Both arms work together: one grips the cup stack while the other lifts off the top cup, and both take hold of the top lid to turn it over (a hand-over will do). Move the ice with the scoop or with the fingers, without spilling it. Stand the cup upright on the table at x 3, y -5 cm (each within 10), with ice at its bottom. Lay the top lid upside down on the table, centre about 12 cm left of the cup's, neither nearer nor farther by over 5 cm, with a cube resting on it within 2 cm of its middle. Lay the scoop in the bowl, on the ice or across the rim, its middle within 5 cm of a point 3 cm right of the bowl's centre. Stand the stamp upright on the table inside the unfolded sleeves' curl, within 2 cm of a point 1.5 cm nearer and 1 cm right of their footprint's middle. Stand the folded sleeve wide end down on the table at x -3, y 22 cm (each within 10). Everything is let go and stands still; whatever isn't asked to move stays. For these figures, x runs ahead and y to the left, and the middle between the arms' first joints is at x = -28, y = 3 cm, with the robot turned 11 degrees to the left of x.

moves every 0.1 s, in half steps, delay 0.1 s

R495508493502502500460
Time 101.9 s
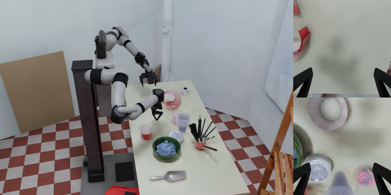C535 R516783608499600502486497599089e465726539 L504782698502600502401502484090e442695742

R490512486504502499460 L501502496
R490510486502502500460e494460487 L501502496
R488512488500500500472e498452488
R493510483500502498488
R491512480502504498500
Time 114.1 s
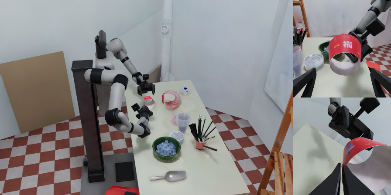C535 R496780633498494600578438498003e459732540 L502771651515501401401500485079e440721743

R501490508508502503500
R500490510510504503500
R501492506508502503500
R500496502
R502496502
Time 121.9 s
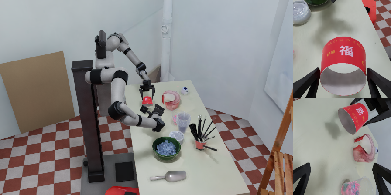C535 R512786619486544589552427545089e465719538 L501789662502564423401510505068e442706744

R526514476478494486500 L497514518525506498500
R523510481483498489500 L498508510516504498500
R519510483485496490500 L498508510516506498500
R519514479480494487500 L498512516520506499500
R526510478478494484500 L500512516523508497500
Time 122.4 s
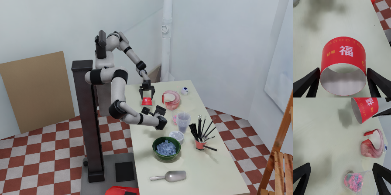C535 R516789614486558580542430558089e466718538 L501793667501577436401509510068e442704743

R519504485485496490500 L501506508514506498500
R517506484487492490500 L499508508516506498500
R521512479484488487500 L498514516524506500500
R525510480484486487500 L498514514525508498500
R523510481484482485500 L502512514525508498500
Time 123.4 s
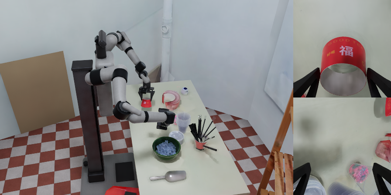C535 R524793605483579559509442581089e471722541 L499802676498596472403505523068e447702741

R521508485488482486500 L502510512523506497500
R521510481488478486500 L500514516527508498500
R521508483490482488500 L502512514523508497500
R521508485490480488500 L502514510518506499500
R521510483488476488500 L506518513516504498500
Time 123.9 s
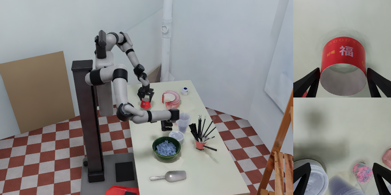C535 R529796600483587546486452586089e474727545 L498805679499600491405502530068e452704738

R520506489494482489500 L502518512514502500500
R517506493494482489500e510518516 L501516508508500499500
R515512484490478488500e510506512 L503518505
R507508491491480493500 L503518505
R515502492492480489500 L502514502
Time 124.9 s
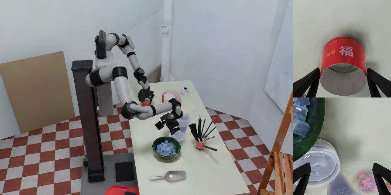C535 R536801594488596524445474579089e480726550 L499811682499600500405499531068e456707736

R531492472488484484500 L504502503
R533496473486480484500
R529496480490482486500e530408543
R534488487492480487500e527418549
R540486488490476484500
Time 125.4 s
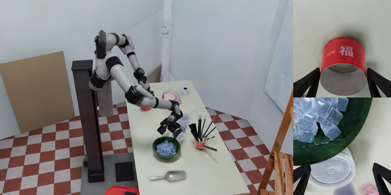C535 R539804586496599510430490571089e486705556 L499811682499600500405499531068e456707736

R535488495494482489500
R521496497497486493500
R513502494499488496500
R507500495500492500500e509482524 L500500500500500500516
R508496499e505488517 L500500500502500500516
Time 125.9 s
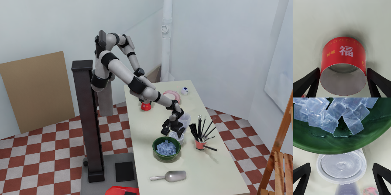C535 R544804584505600504421501562089e490696563 L499811682499600500405499531071e456707736

R504496501e506490513 L500500500502500500510
Re504492513
R504496501
R504498503
hold
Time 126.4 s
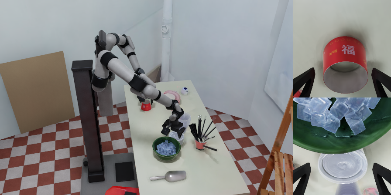C535 R545803584505600504421502561089e490694565 L499811682500600500405500531083e456707736

L498492502
L500484500
L498482500
L500486500
L498486502
L496484501
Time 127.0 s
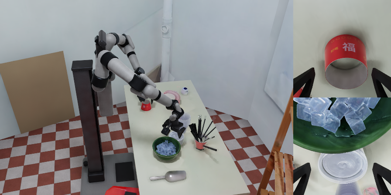C535 R545803584505600504421502561089e490694565 L500810682500600501405500532083e456706736

Re504494511 L498482500
Re504494511 L496486499
Re504494511 L494486499
Re504494511 L494486499
Re504494513 L494488499
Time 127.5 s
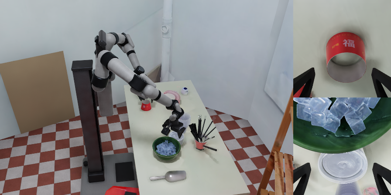C535 R545803584505600504421502561089e490694565 L500807682501600501405501532083e455704737

Re504494513 L494488501
Re504492513 L494490501
Re504492513 L494490499
Re504492513 L494488497
Re504492513 L494486497
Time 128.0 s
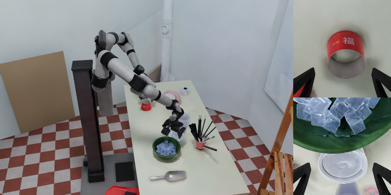C535 R545803584505600504421502561089e490694565 L500805682501600501405500532083e455703737

Re504492513 L496486501
Re504492513 L494488501
Re504492513 L496488499
Re504492513 L494492497
Re504492513 L494494497
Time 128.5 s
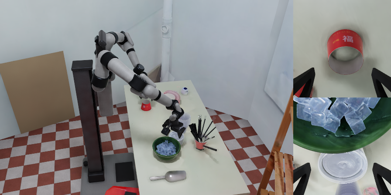C535 R545803584505600504421502561089e490695565 L500803682501600501405500532083e454701737

Re504492513 L494496499
Re504492513 L496496499
Re504492513 L496496499
Re504492513 L496496497
Re504492513 L494496497
Re504492513 L496496499
Re504492513 L496496497
Re504492513 L494496497
Re504492513 L496496497
Re504492513 L494496497
Re504492513 L494496499
R500512502500500500500 L496496497
R502524502 L496496497
R501532504 L496496497
R499532506 L496496497
R501528506 L494496497
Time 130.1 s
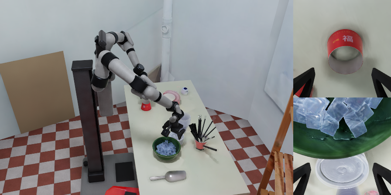C535 R545807584504600505421501562089e492697566 L500802682500600501405500531083e454701737

R504526503e510512516 L498496498
R507518505e511508520
R507512509
R514502514
R512502512
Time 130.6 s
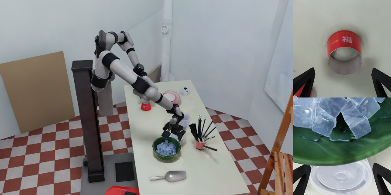C535 R546811586504600505421500561089e494700569 L499802682500600501405500531083e454701737

R507502507498500500495
R504500503500500500495
R500500498500500500494
R501502496498500500495
R500502498498500500495
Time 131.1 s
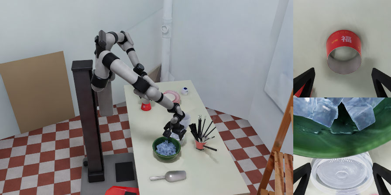C535 R547811588505600505420501561088e494700571 L499802682500600501405499531083e454701737

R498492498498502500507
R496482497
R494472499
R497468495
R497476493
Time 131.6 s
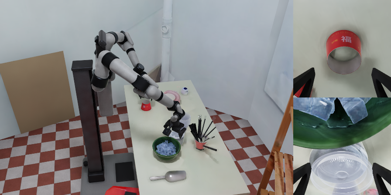C535 R547808589505600506421500561086e494698570 L499802682500600501405499531083e454701737

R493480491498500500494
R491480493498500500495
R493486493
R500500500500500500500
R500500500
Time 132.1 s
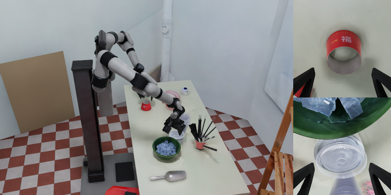C535 R547802589506600506421501561078e492694569 L499802682500600501405499531083e454701737

hold
R501498496
R499500496
R497506495496506499512
R494508497494512501512
R496510497494512501507
R497510504496512499500
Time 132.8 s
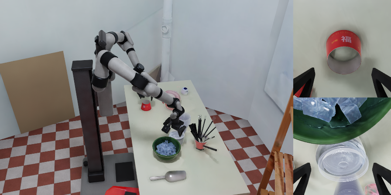C535 R546803588505600503424502565089e492694569 L499802682500600501405499531083e454701737

R495512505496512499500
R496510501494512501500
R495510503494512501500
R495510505496512501500
R495508503496508501500
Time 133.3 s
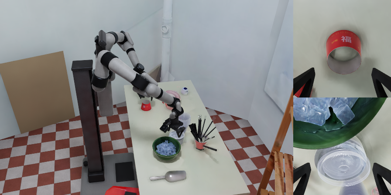C535 R545805588505600499432504573089e493695569 L499802682500600501405499531083e454701737

R496508501496508501500
R498508502494512501500e501516494
R498510500494514501500e501516492
R494510499498508502500
R493506493
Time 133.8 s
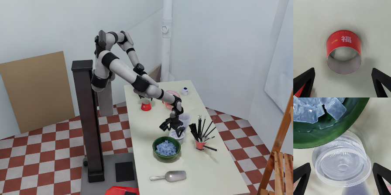C535 R546807590504600495439506579089e494698569 L499802682500600501405499531083e454701737

R495504493
R497502495
R497502495
R497502495
R497502495
R497502495
R497502495
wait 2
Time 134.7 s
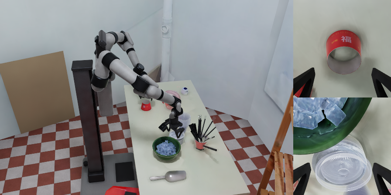C535 R545807589503600494439506579089e494698569 L499802682500600501405499531083e454701737

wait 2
R498504500
R498508500
R500508502
R502508502
R502510500
R502510498
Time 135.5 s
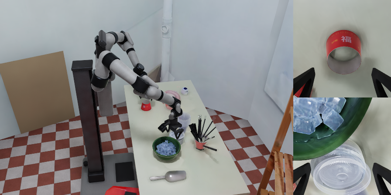C535 R543809589502600494439506579089e494699569 L499802682500600501405499531083e454701737

R504510501
R504508503
R504510503
R506508501
R506506501
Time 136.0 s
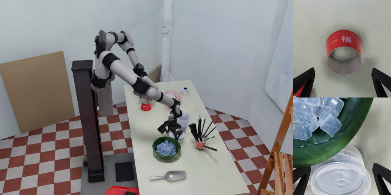C535 R543811589502600494440505580089e494700569 L499802682500600501405499531083e454701737

R506502503
R506500503
R506500503
R506500503
R506500503
R506500503
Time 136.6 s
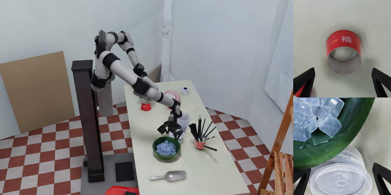C535 R543812589502600495440505580089e494701569 L499802682500600501405499531083e454701737

R504500501
hold
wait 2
R506498503
R507498505
R505498507
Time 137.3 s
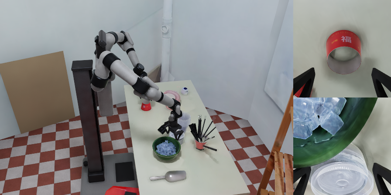C535 R544812589503600494440506580089e494701570 L499802682500600501405499531083e454701737

R505500507
R505500505
R507498507
R505498507
R503498507
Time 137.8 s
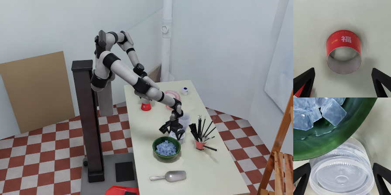C535 R546812590504600494440507579089e495702571 L499802682500600501405499531083e454701737

R503498507
R501498506
R499498506500500500495
R497500504500500502495
R498500502502500502494
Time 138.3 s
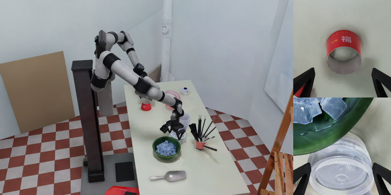C535 R547812590504600494440507579088e496702572 L499802682500600501405499531083e454701737

R497500504502500502494
R498498502500500500495
R498498502502500500495
R498498502502500500507
R497498504
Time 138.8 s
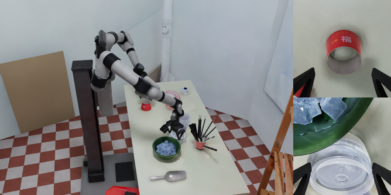C535 R547812590504600494440507579087e496702572 L499802682500600501405499531083e454701737

R497498504
R497498504
R497498504
R497498504
R497498504
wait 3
R498500498
R495498493
R495496493
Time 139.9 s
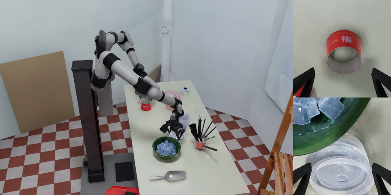C535 R546812591503600494439507579087e496702571 L499802682500600501405499531083e454701737

R497496493
R497496491
R493496491
R494496489
R495498491
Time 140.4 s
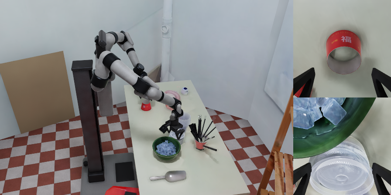C535 R546811589504600494439507579087e495701570 L499802682500600501405499531083e454701737

R497498493
R497500495
hold
hold
hold
hold
